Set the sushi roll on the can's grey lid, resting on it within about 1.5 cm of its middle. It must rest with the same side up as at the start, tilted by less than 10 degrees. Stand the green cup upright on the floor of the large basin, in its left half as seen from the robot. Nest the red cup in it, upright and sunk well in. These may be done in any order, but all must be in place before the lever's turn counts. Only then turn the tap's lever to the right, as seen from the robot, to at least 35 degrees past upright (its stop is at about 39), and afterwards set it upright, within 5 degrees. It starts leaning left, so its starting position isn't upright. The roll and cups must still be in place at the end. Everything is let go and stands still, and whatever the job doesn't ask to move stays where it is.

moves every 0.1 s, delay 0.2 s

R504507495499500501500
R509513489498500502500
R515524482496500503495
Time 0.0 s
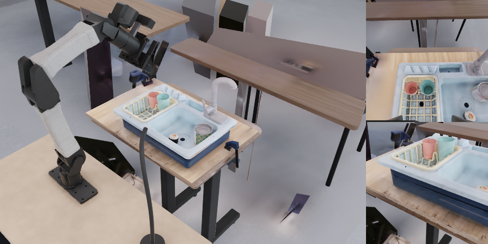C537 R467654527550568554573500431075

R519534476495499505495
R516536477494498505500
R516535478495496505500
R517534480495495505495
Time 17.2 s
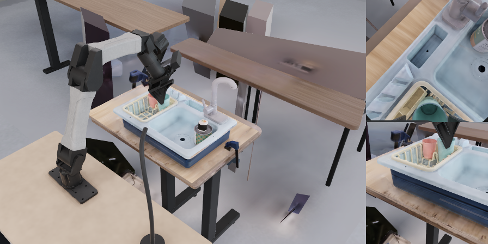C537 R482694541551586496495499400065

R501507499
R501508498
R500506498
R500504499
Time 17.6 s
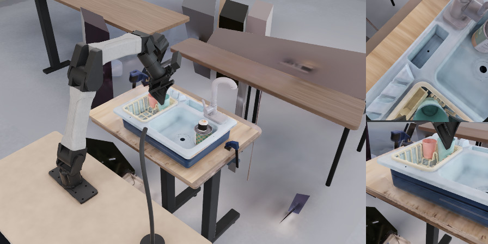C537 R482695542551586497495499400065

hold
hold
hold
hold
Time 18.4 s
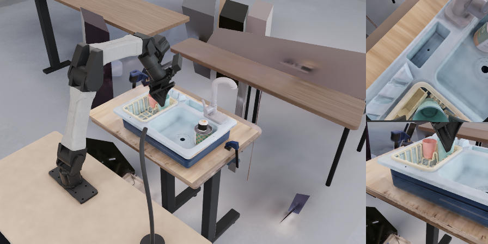C537 R482697541550587497496499400058

R500499499500500500484
R500499499500500500484
R500499499500500500484
R500490499
R500481499
R502463496
R505448493
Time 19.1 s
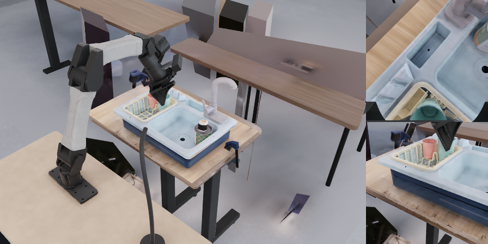C537 R482696541549587497496499400047

R512461480
R516484467496500503490
R516505458493500506490
R516509457494499505490
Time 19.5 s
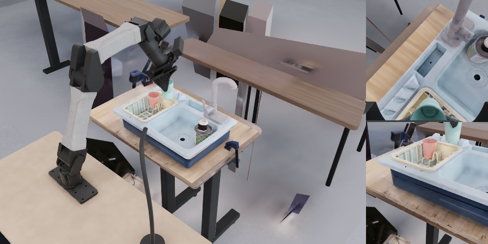C537 R486680540554584502496505400047

R517508462497497503490
R515504470499496500490
R515510481502496498490
R513517491503496496490
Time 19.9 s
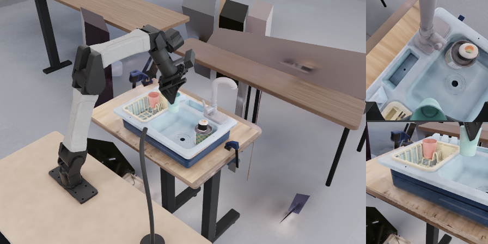C537 R492686525547588494493496400047

R509517498503497497490
R509517504503497496490
R509513508504498495490
R508513507504499495490
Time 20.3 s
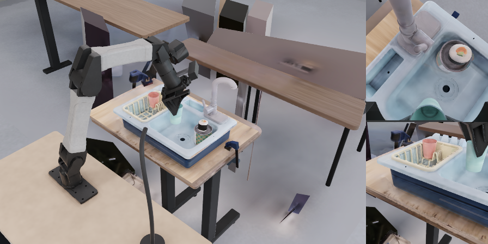C537 R494693519545589494495495400047

R507509506504499496490
R507503506504500495490
R507500506504500495490
R506500505503500496490
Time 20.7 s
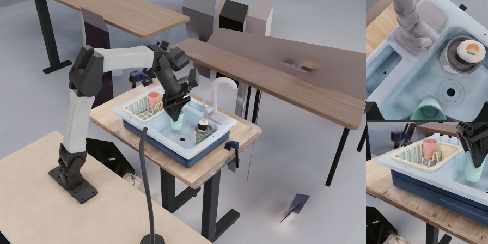C537 R495700519546589495496496400047

R504500504503500496490
R504501503502500497490
R503503502502500497490
R503502503502500497490
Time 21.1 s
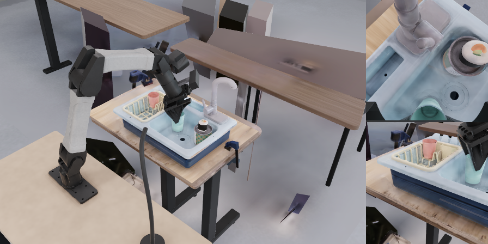C537 R495702520547588496496497400047

R502501502
R502501502
R502501502
R502501502
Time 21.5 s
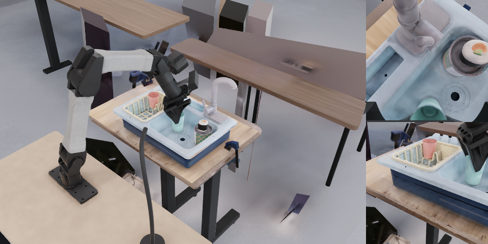C537 R495702520548587497496498400047

R502501502
R502501502
R502501502
R502501502
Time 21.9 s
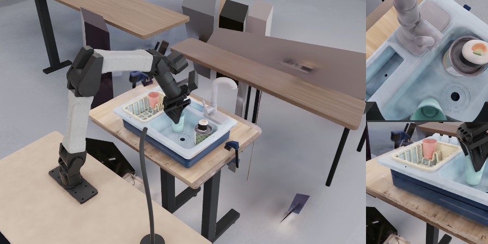C537 R496702520549587497496499400047

R501501501
hold
hold
hold
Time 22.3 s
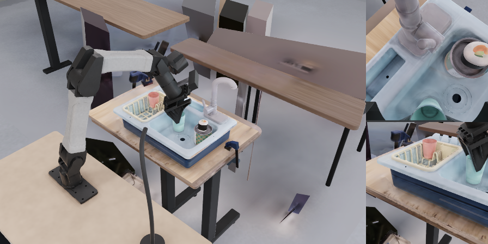C537 R496702521550587498496500400047

R499501500499500501519
R499501500499500501519
R499501500499500501517
hold
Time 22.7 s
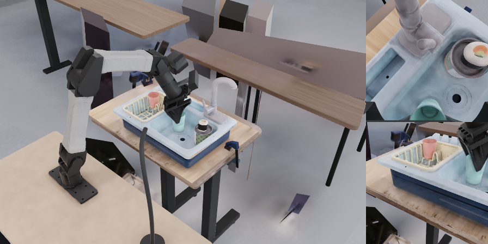C537 R496702521550587498496500400057

hold
hold
hold
R500492499
R500481499
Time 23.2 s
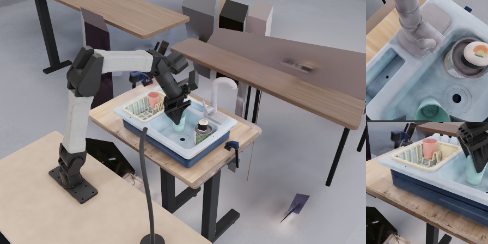C537 R496702521550587498496499400065

R499463502
R497450504
R485457511500499500500
R473472517
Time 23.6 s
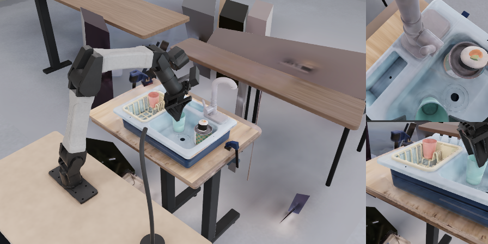C537 R497696521550587498496500400065

R465488519497498504500
R462495521497499504500
R466495522498500502500
R470496522
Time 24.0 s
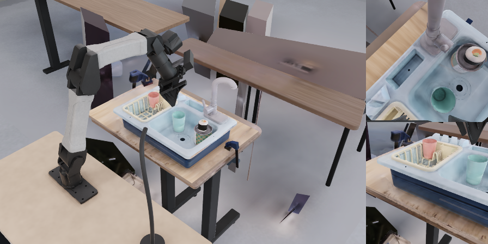C537 R491686528550587501500501400065

R470496525499501499496
R471495526
R473495524499501499500
R476494522
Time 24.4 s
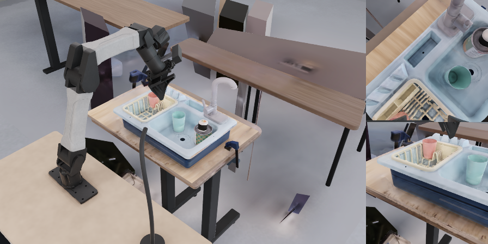C537 R480686537548587501503499400060

R480495518
R484496513500502499500
R487496509
R489497507
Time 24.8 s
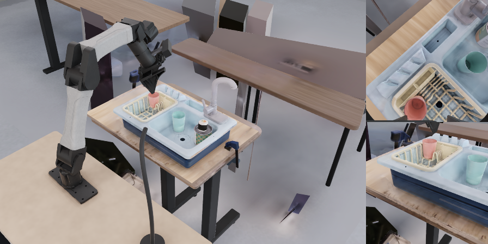C537 R472685546548587502505499400061

R494496505
R495497505
R496497505
R495496506
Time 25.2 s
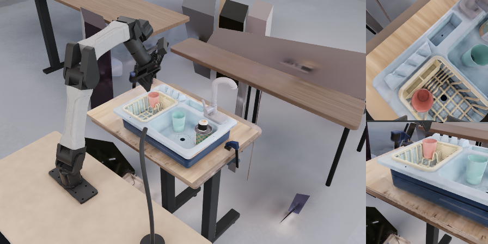C537 R468685548548588502505499400061

R494496507500501498500
R494496506
R496497504
R498497502
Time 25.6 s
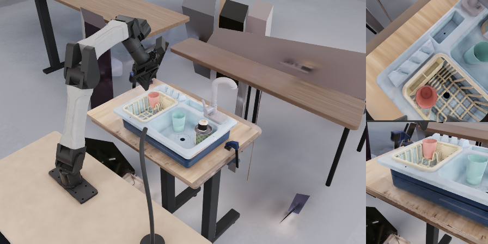C537 R466684551548588502505499400061

R501497500
R501497500
R501497501
R501496501
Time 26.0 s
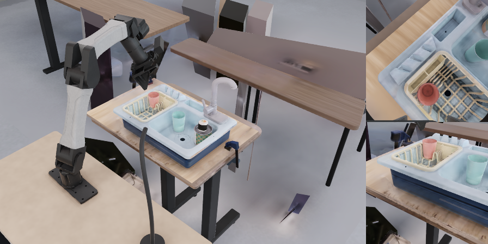C537 R465685551548588501505499400061

R501497501
hold
hold
hold
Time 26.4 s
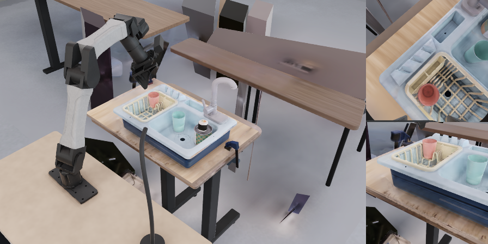C537 R465684551549587501504499400061

hold
R506506500
R512512499
R517519499
R518524500
R519523499
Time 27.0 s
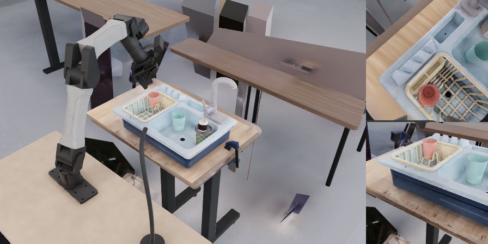C537 R466684552550587501504499400061

R517520501
R514517503
R510515503
R507515502
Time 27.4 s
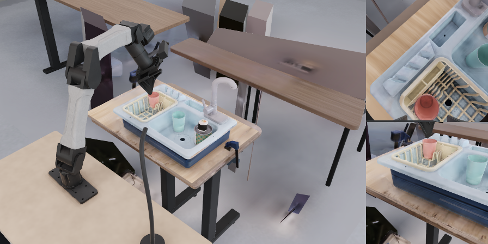C537 R470690551550587500503498400061

R505515501
R504515500
R504514500
R504511500
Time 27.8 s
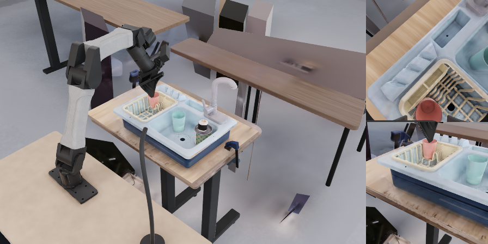C537 R471693551550586500503498400061

R504507500
R504503500
R504503500
R503503499
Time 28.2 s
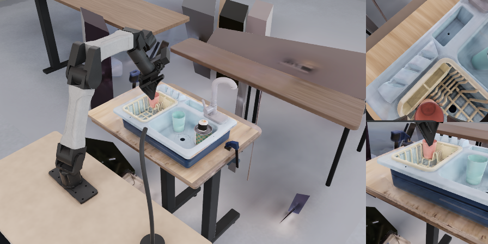C537 R471696551550586500503498400061

R503503498
R502503498
hold
R499499501
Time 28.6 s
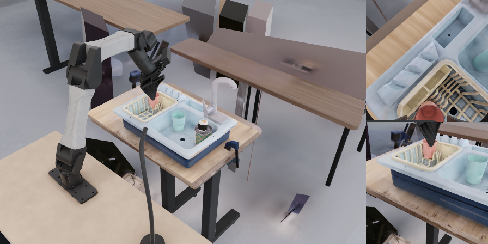C537 R472697551550586500503498400061

R498497502
R498497502
R499497502
R499497501
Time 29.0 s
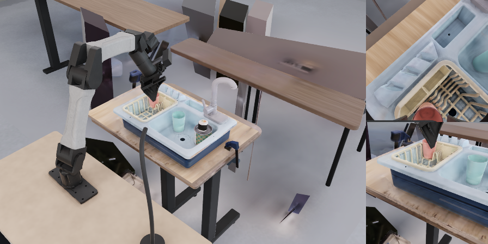C537 R472697551549587500504498400061

R499497501
R499497501
R499497500
R500497499
R500497499
R500497500500500499465
R500498499500500499465
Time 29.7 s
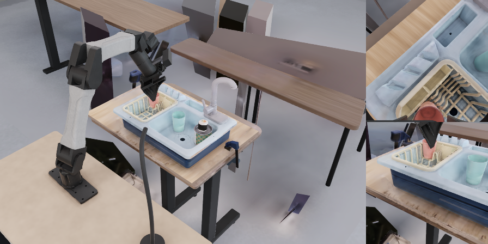C537 R472697551549587501505499400061

R500499499500500499478
R500500499499500500485
R500500499499500500485
R501500500499500500485
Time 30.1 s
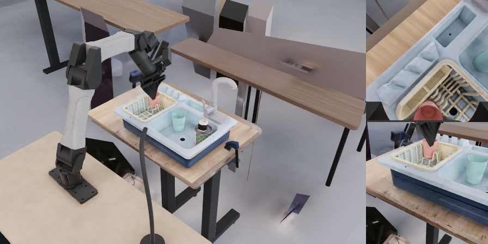C537 R472697551549587502505499400041

R501490500
R501479500
R503459498
R504448494
R511466480496499502490
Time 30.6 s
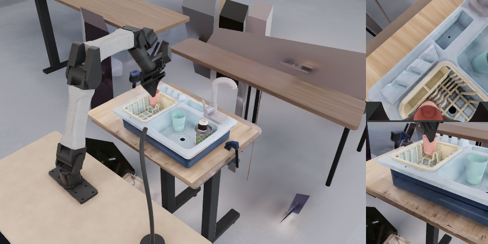C537 R473691552550586503505501400041

R517492464492500504490
R521514451489500507490
R515515462491499506490
R515506468496498504490
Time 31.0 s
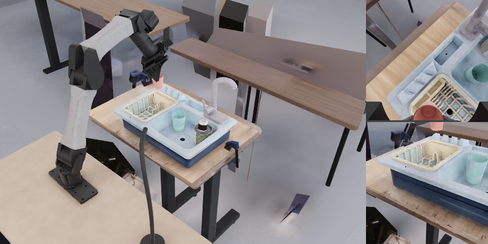C537 R478677549553584506504505400041

R517499472499497501490
R522499469501497501490
R521500476501497500490
R522501478
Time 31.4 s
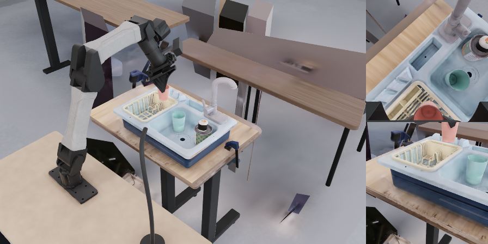C537 R483680537549587500503498400041

R519503483501496500490
R518503483501496500490
R516502484501497500490
R515501485
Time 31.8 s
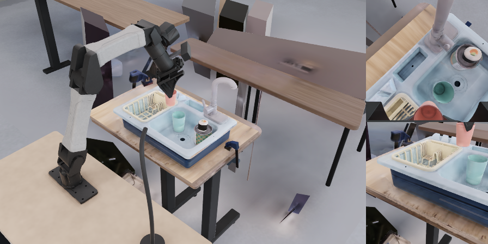C537 R490680528549587499503498400041

R510500492
R507501494
R507501495
R507501493
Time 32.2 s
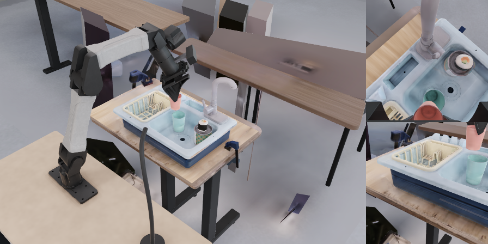C537 R494681523550587500503498400041

R508501492
R507501492
R507501493
R505501495
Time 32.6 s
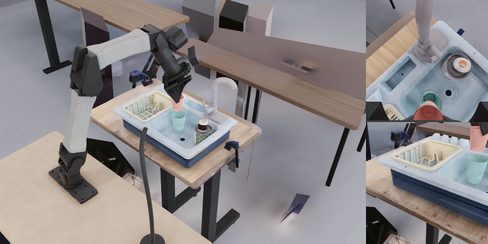C537 R496681521550587500504498400041

R503501497
R502501499
hold
hold
